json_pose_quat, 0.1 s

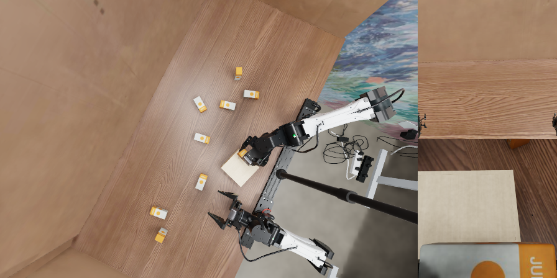R 199 17 124, 26 61 -75, 94 -35 4, 77. L 245 248 196, 100 -1 -6, -1 -100 -3, 91. Camera 366 72 964, 3 -6 -100, -90 -44 0
{"right": {"position": [0.199, 0.017, 0.124], "rotation": [0.188, -0.765, -0.539, -0.300], "gripper": 0.077}, "left": {"position": [0.245, 0.248, 0.196], "rotation": [0.006, -0.729, 0.015, -0.685], "gripper": 0.091}}

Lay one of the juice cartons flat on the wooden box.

{"right": {"position": [0.198, 0.020, 0.118], "rotation": [0.186, -0.763, -0.545, -0.293], "gripper": 0.067}, "left": {"position": [0.245, 0.248, 0.197]}}
